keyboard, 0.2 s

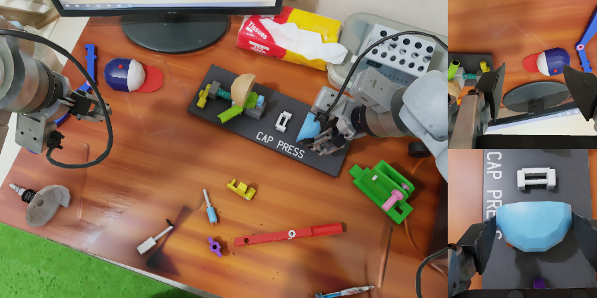R 166 793 299, -46 86 21, 42 0 91, 64. L -213 634 279, 14 95 28, -91 1 42, 55. Camera 842, 0 95 31, 100 0 0

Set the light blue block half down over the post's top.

R> x41
